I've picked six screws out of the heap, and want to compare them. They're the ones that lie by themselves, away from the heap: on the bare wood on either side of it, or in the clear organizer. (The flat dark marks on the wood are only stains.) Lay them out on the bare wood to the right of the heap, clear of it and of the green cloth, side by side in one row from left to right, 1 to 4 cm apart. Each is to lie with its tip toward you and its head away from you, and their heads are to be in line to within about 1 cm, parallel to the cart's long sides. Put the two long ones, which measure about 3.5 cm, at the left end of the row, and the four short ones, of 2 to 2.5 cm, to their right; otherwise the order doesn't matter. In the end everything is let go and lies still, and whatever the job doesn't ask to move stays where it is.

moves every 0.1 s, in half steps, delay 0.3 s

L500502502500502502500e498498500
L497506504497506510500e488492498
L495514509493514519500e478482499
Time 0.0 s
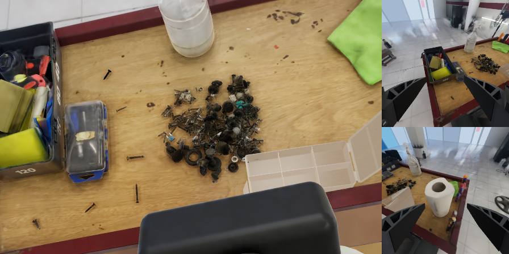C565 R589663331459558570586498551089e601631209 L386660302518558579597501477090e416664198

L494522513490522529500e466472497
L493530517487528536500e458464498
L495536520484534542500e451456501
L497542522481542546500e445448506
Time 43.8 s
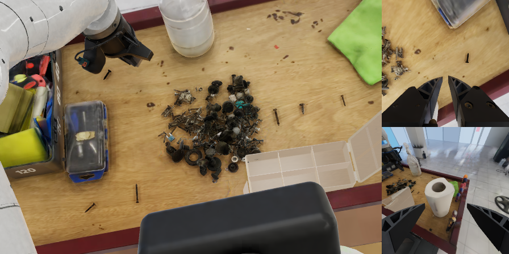C565 R589663331459558570586498551089e601631209 L434712379506599510414500550022e421601308

hold
hold
hold
hold
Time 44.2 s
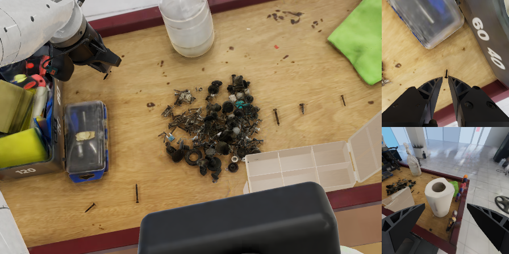C565 R589663331459558570586498551089e601631209 L423713378505599509412500548022e417602306

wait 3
L498506500500510500500
L498514500500520500500
L498524500498514502500
L500530498
L502524498
L503516496e515504506
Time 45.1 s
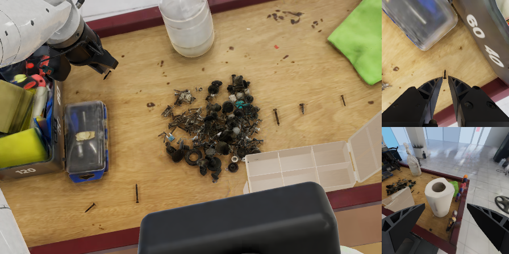C565 R589663331459558570586498551089e601631209 L423714378506599509416500554022e417603307

L502512500e515500506
L500508500
L502504500
L504504499
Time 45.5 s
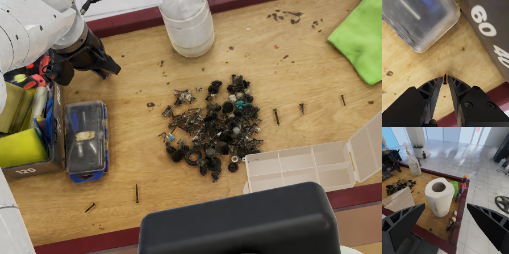C565 R589663331459558570586498551089e601631209 L423719378506599508416500554022e419606308

L504502499
L504502499500502500494
L504502499500500500494
L502502498500500500489
L500502498500500500490
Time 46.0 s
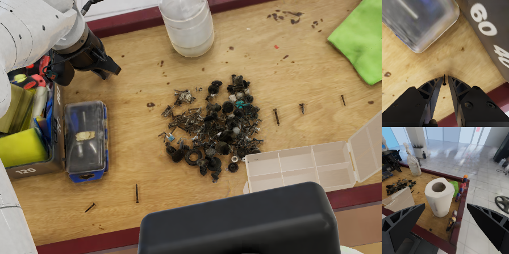C565 R589663331459558570586498551089e601631209 L422719378505599509416500555021e420606308

L500502498500500500492
L500502500500500500495
Le508498503
hold
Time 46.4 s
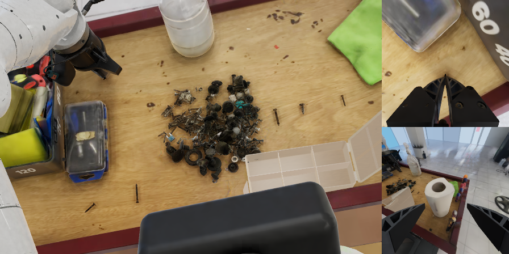C565 R589663331459558570586498551089e601631209 L423719378506599509416500554007e420606308

hold
hold
L498492498
L498482498
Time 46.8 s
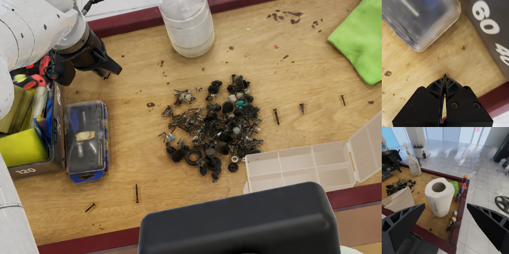C565 R589663331459558570586498551089e601631209 L423719378506599509416500554002e421605309

L505480491
L510480485
L515484482
L514484486
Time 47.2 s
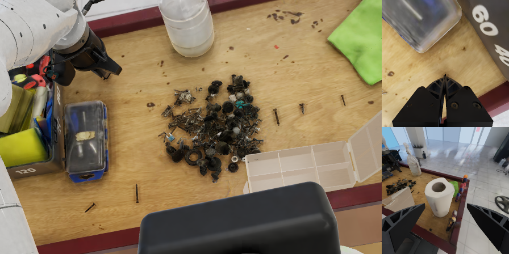C565 R589663331459558570586498551089e601631209 L423718377506599509416500555002e421604308

L512486488
L510488487e507478497
L509490491e508482497
L505490493
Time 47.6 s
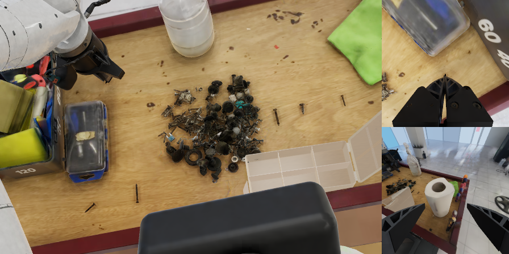C565 R589663331459558570586498551089e601631209 L425716374505600508416500555002e419599307

L507490493
L507492493
L505492495
L505492495
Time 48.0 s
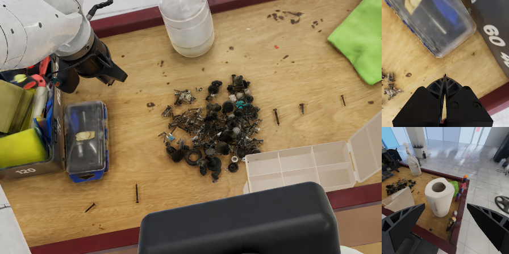C565 R589663331459558570586498551089e601631209 L427714371505600508416500555002e420596306

L505492495
L505492497
L506492499
L506494499
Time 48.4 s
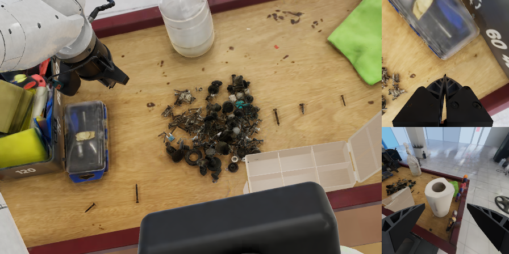C565 R589663331459558570586498551089e601631209 L428714369505600508416500555002e420594305

L505494497
L505494497
L504494499
L504494499
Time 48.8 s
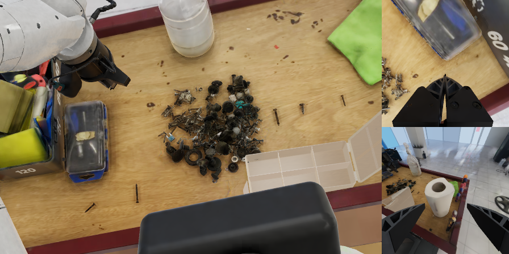C565 R589663331459558570586498551089e601631209 L429713368505600508416500555002e420593305

L504494499
L506492501
L506494501
L504494499
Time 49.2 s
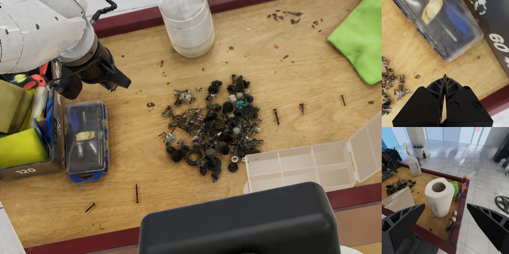C565 R589663331459558570586498551089e601631209 L429713367505600508416500555002e419592304

L505494497
L504494499
L504494501499464496500
L502496502497430493500
